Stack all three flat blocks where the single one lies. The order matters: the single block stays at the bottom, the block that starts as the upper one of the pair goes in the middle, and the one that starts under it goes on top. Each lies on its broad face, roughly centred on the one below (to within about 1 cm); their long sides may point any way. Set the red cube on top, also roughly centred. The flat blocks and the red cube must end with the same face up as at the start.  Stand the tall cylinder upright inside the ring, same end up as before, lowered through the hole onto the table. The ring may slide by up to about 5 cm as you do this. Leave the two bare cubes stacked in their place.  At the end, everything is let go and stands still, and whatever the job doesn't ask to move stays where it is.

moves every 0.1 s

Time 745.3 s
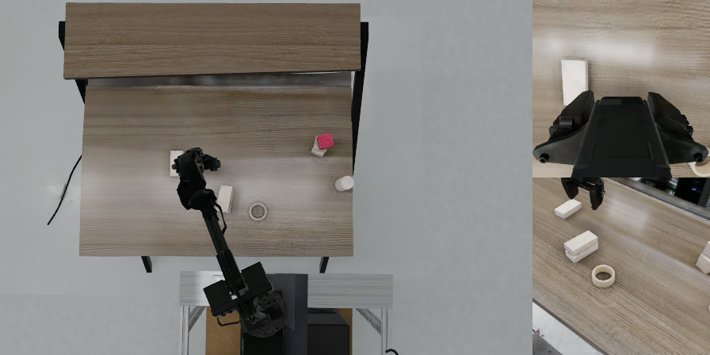C586 R457770273497599511400497496056

R501495497498502500500
R499489494498503500500
R502487485496507500500
R505487476493509500500
R505490474493508501500
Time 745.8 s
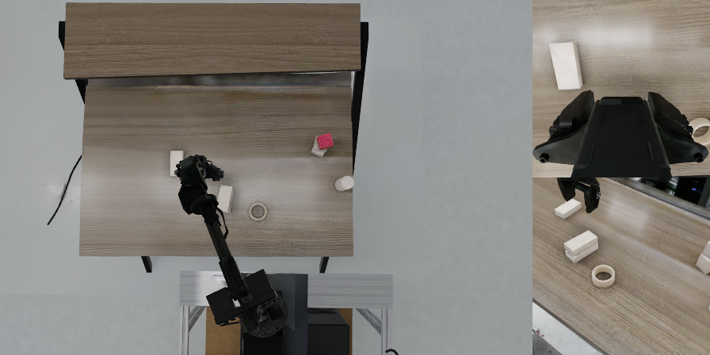C586 R459768266499600501400499508056

R504495478495507501500
R503497481496506500500
R501496489498502500500
R501498493498502501500
R502501492498503501500
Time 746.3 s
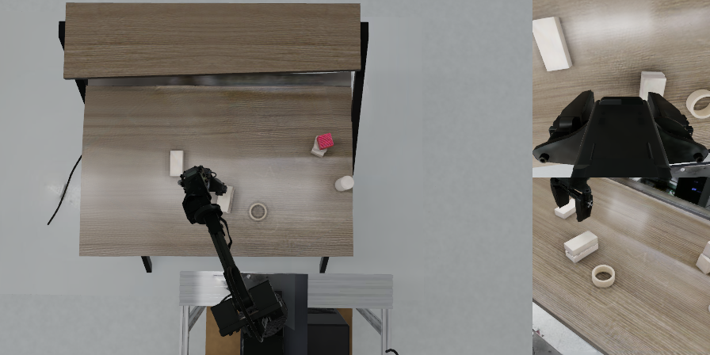C586 R461768259498600495401499516056

R503502492498503501500
R503501495498503501500
R500501498
R498503499
R497505499
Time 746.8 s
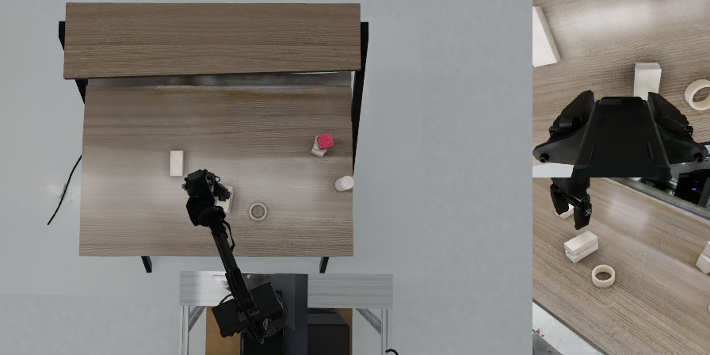C586 R463770256498600491402500520056

R496504498
R496501500
R497500500
R496500501
R496499501
R496499501
R496499500
R497499500
R497499501
R497499501
R496499501
R496499501
R496499501
R497499501
R497499501
R496499501
R497499501
R496499501
R496499501
R497499501
R497499501
R496499501
R496499501
R497499501
R496499501
R497499501
R506503498
R514507496
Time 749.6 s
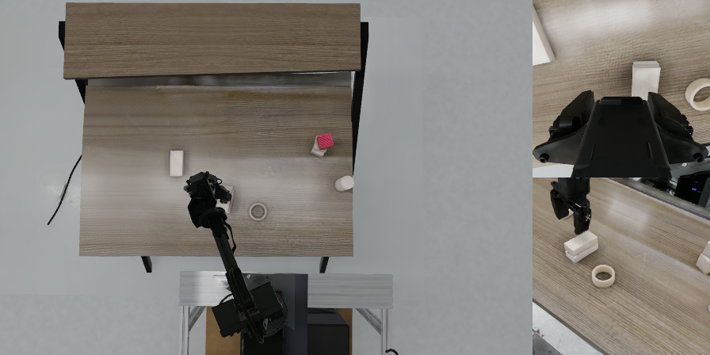C586 R464772255498600490402500521056

R514506497501501501500
R510506500
R507507501
R505507500
R503506500
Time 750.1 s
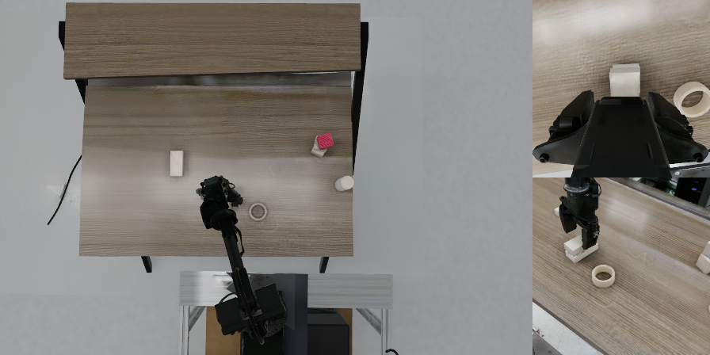C586 R469776254497600491403499523056

R502504500
R500504501
R498505501
R497506501
R497506500
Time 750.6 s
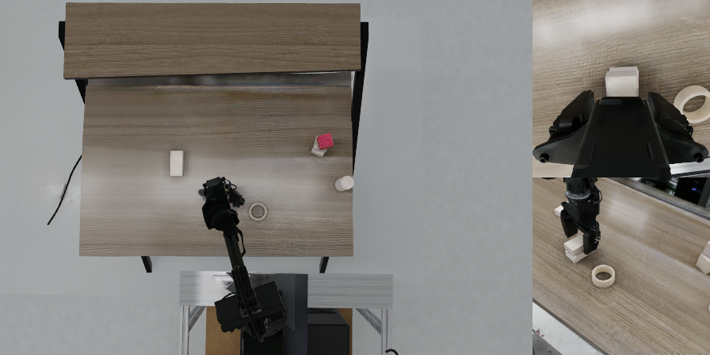C586 R470779254497600492403499523056

R497503501
R497500501
R497499501
R497499501
R497499501
R497499501
R497499501
R497499501
R498499501
R498499501
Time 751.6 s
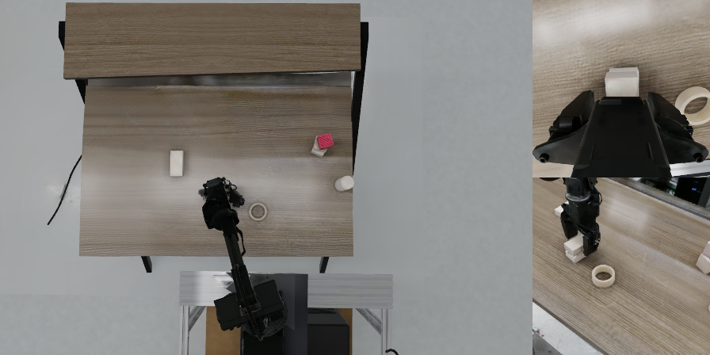C586 R470779254497600492403499523056

hold
R499500501501500500460
R500500501501500500460
R500500501500499500460
R500500500500499500473
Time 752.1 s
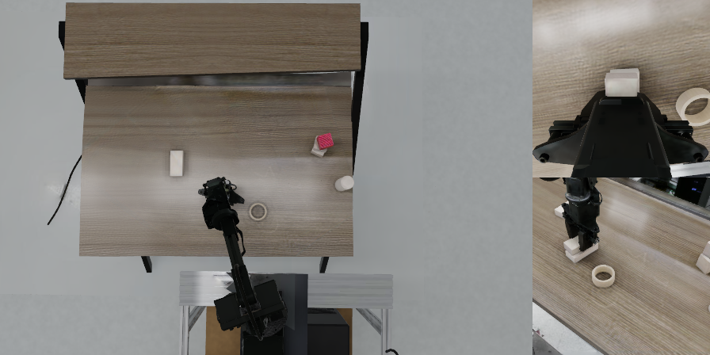C586 R469779254497600492403498523028

R500500500500500500473
R500499500500500500473
R499490501
R499481501
R488480508
R476480517
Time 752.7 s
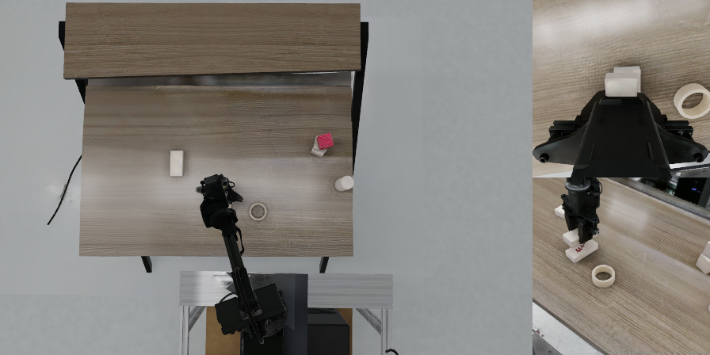C586 R467774256496600493403498524028

R472485516
R470492516
R469497518
R468499520
R479500511
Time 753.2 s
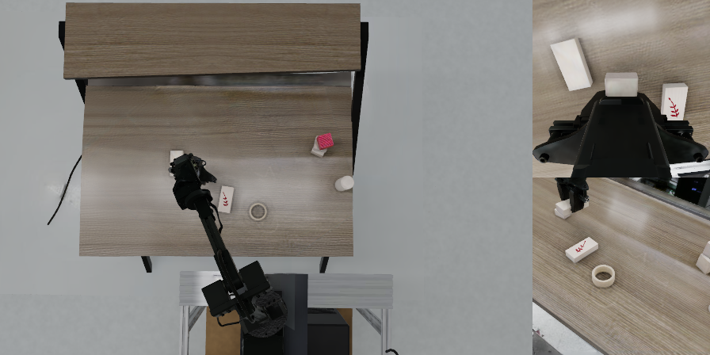C586 R455770265496600494403497523028

R480502511
R475503515
R473504516
R481504508
R487508505
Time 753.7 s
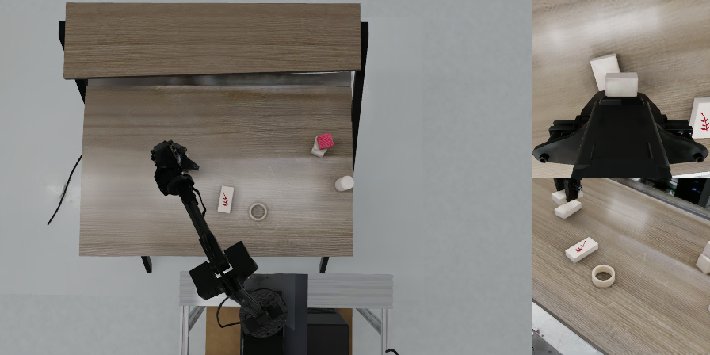C586 R445772272496600494403497522028

R490510505
R491511505
R491509504
R493506502
R496505501
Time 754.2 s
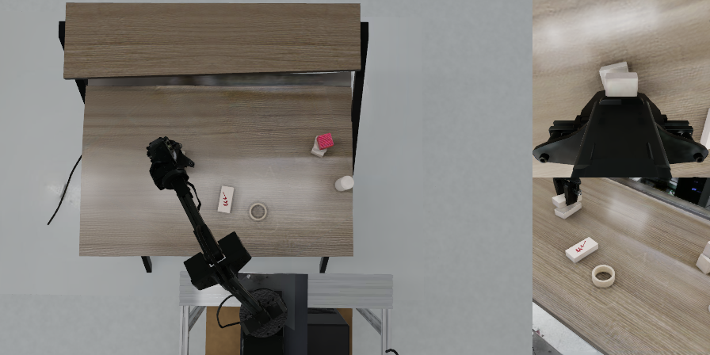C586 R442777274497600492403499522028

R498506500
R499506501
R499507502
R500506501
R500504500
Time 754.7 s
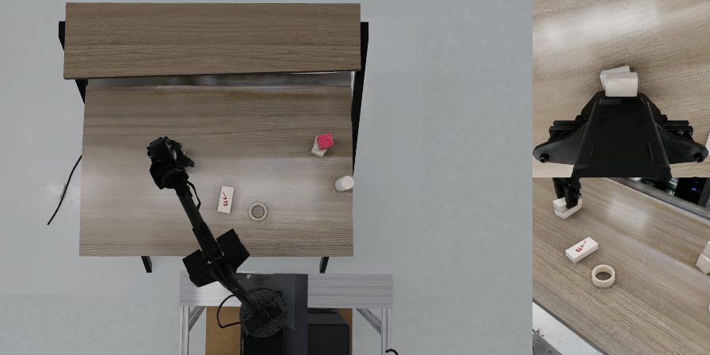C586 R442779275497600492403499522028

hold
hold
hold
R500501501499500500529
R500500501499500500529
R500500500499500500523
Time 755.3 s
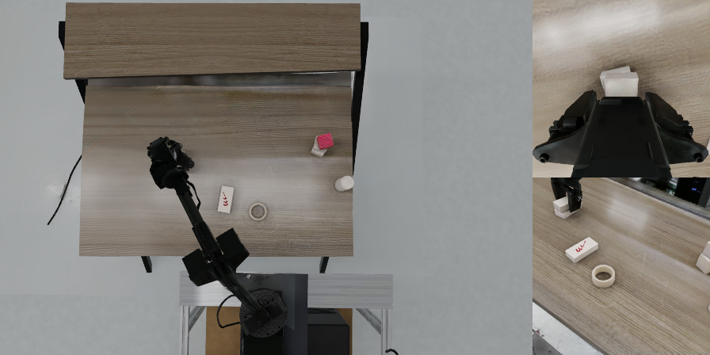C586 R442780275497600492403499523051

R500500500500500500505
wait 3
R500491500
R500483499
R511477492
R523473485501499500500
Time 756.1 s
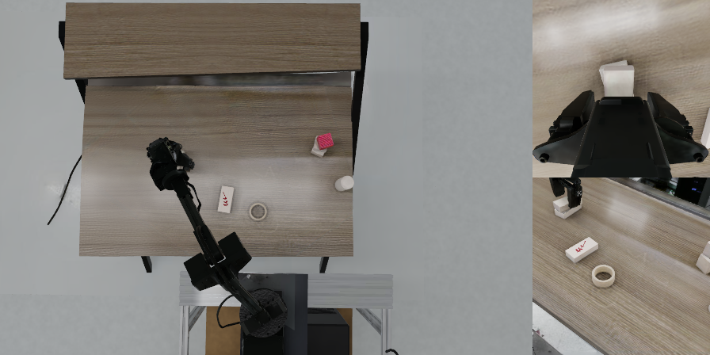C586 R443775273496600492402498522055

R528479479
R531489477501499500500
R529494479
R527496480
R525499481502499500500
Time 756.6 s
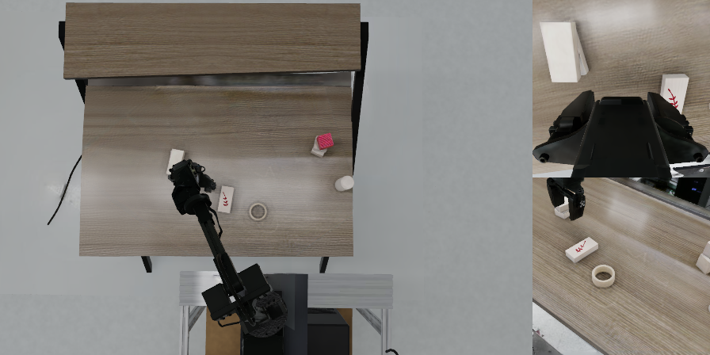C586 R456771260497600491402499519055

R523500483
R515499491
R512502494
R512504494
R512505493
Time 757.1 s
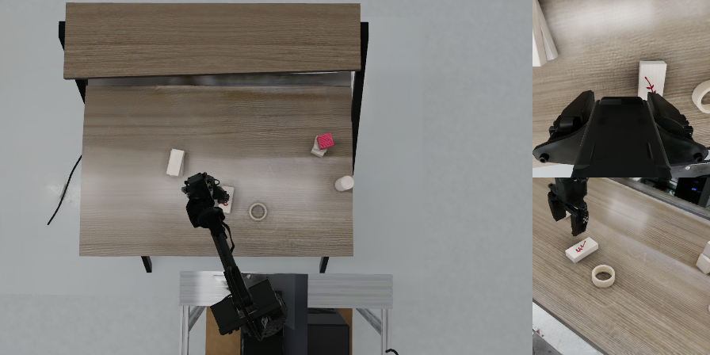C586 R462773255497600491402499519055

R510503495
R508502497
R505503498
R503505499
R501506499
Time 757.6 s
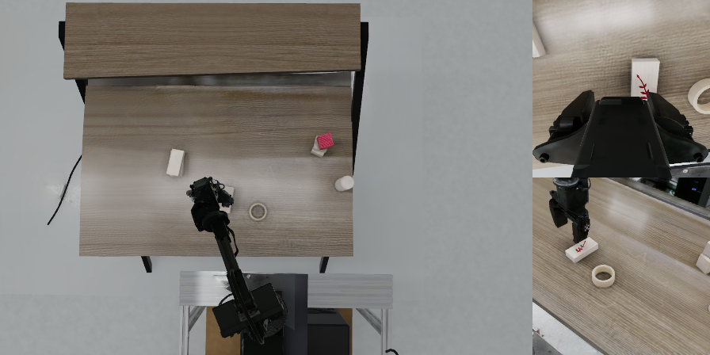C586 R464775253496600492402498519055

R501507499501499499500
R501505500
R501502499
hold
hold
hold
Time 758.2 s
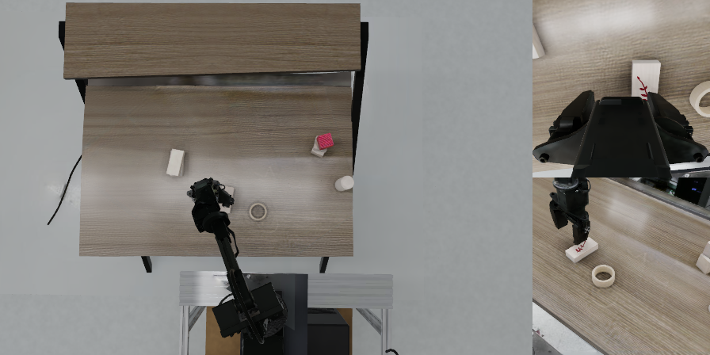C586 R464776253496600493402497519055

hold
hold
hold
hold
R508503501
R515506501
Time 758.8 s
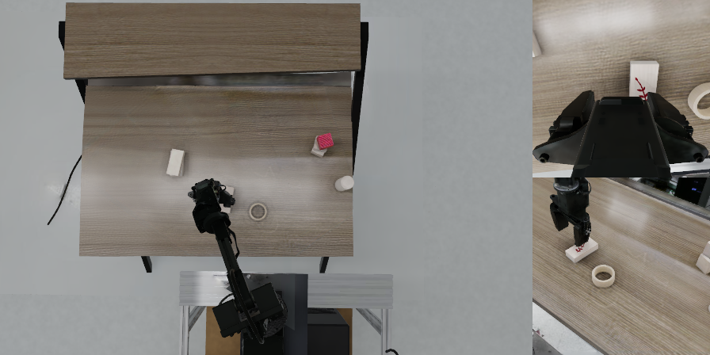C586 R464776253497600494402498518055

R515505501
R512506501
R508508501
R507508500
R506507499
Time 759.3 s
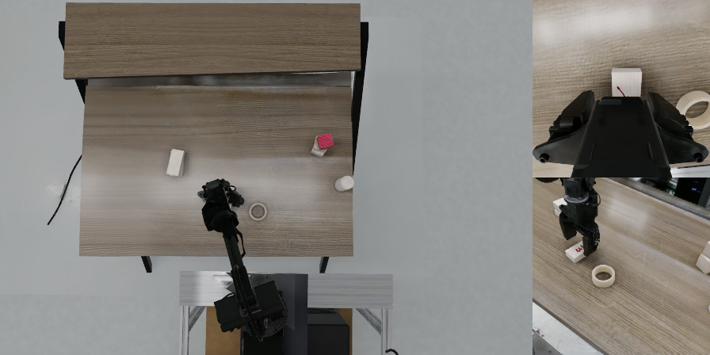C586 R469780253497600494402498518055

R504504500
R502504500
R499506500
R499507499
R500504499
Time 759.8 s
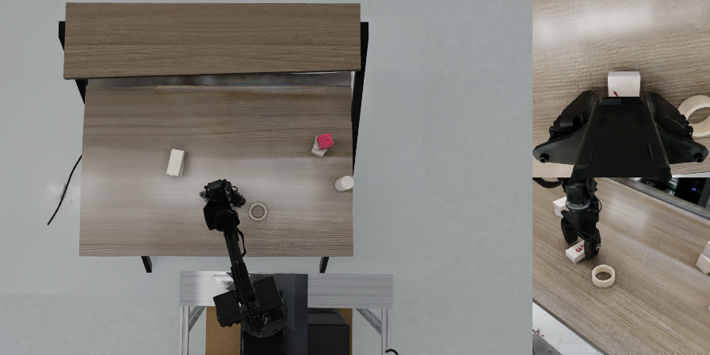C586 R470783253497600494402498518055

hold
hold
hold
R500500500499500500460
R500500500499500500460
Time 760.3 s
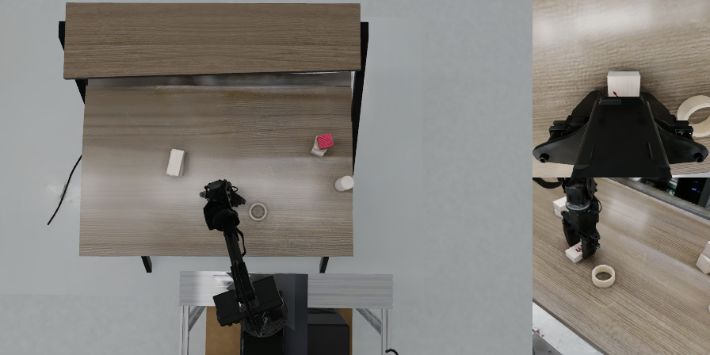C586 R470783253497600493402498518035

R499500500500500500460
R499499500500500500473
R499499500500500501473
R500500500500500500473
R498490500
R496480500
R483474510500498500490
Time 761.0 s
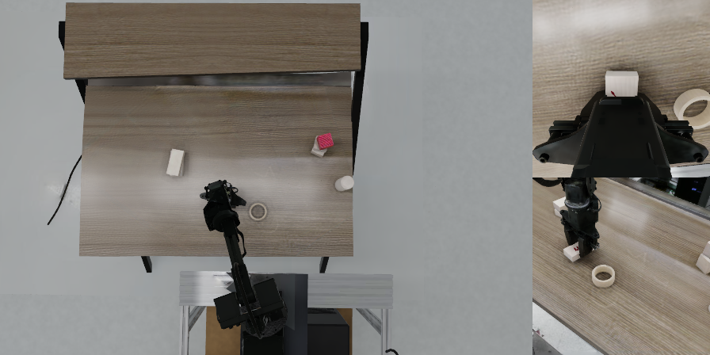C586 R470782252498600491402500518028

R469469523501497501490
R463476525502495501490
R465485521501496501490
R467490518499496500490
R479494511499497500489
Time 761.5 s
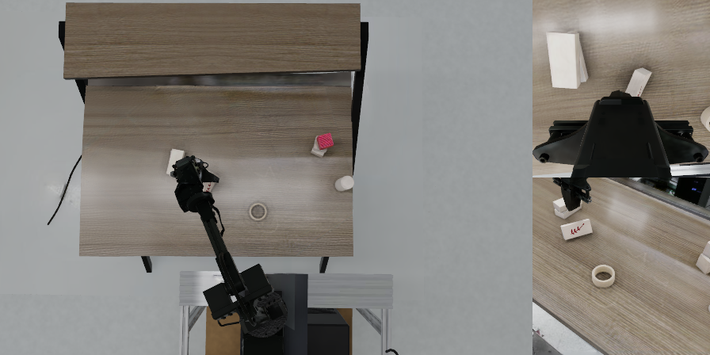C586 R456770264497600494401498514000

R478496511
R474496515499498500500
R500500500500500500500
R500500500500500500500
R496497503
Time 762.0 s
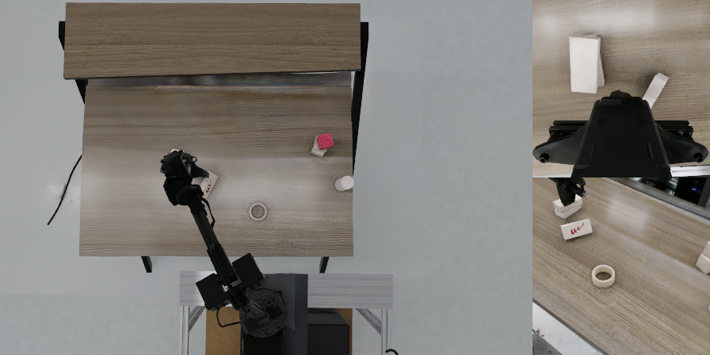C586 R451771266498600492401499511000

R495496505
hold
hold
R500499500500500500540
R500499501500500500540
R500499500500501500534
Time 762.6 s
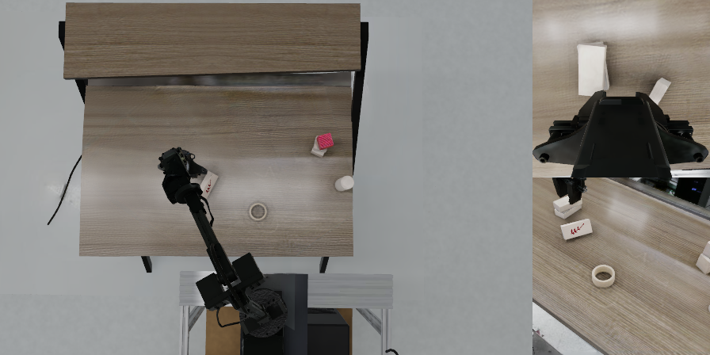C586 R450769268497600494401497511032

R500499500500500500515
hold
hold
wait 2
R503497500500504500500
R507495499499507500500
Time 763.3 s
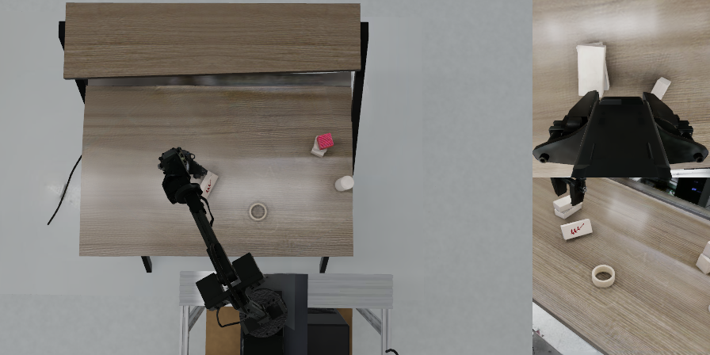C586 R450769268497600494401498514046

R512499495499512500500
R516504491499516500500
R519508489499517500500
R517509492500516501500
R512507494500511501500
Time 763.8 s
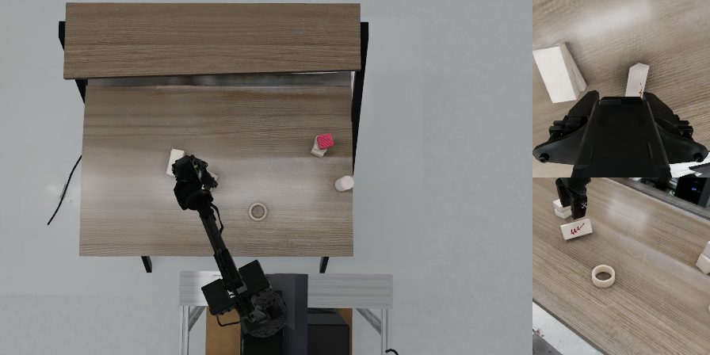C586 R456772264497600492407500537046

R509507496500509500500
R507507497501509500500
R507507497500508500500
R504507498500505501500
R501506500
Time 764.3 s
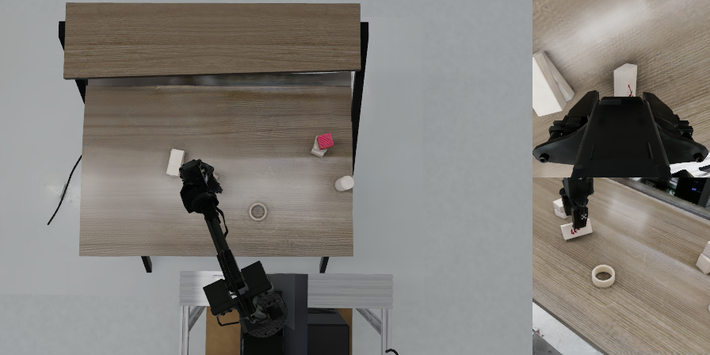C586 R459776263496600493412500547046

R500507500
R500508499
R499507499
R499506498
R499503499
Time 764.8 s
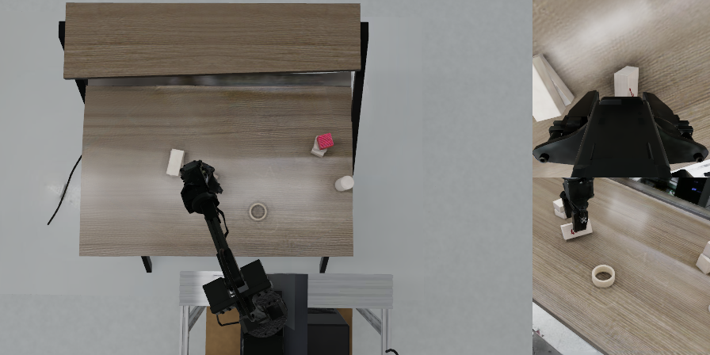C586 R458777263495600494412499548046

hold
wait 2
R495502500
R492502501
R493501501
R492501501
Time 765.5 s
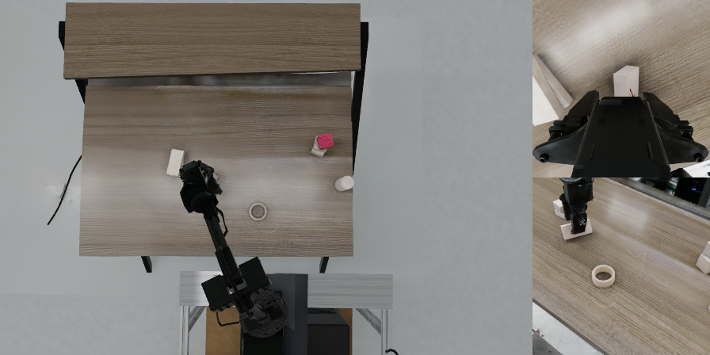C586 R458779263496600493413500550046

R490500502
R490500501
R493500500
R496500503
R498500506
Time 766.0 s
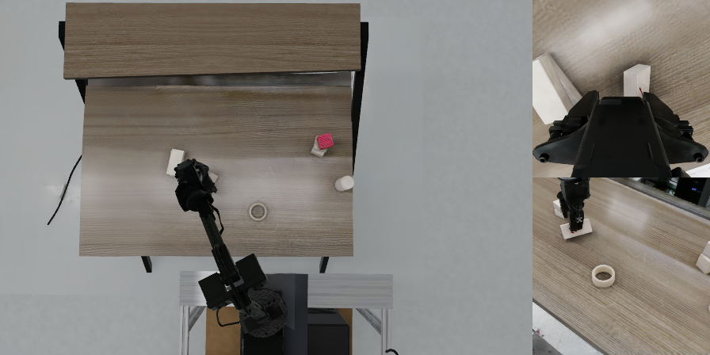C586 R455779264496600494413499550046

R498500506
R499499503
hold
hold
hold
hold
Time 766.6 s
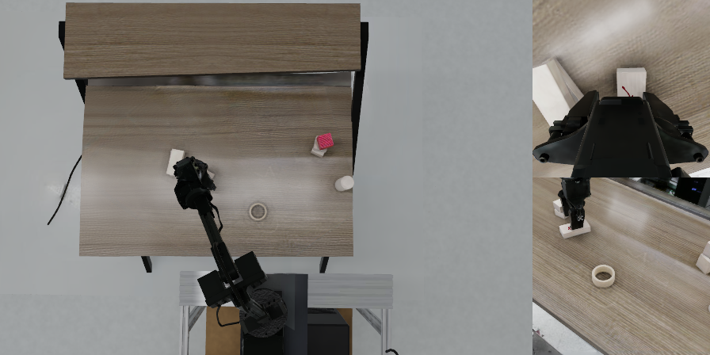C586 R455779265495600494413499550046

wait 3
R505503498
R508505497
R509505498
R509506497
R507504499
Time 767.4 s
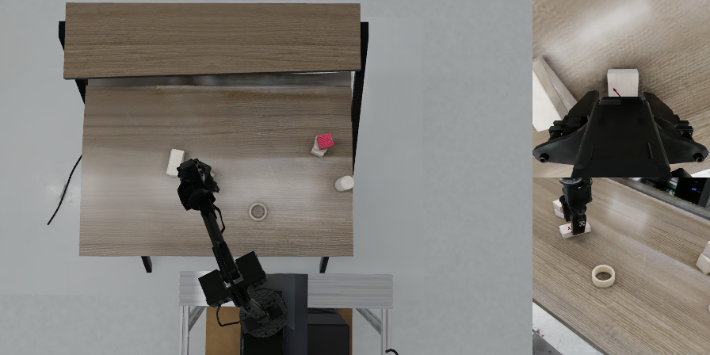C586 R457781264496600493413500549046

R502505499
R500506499
R499508498
R499506499
R499504498
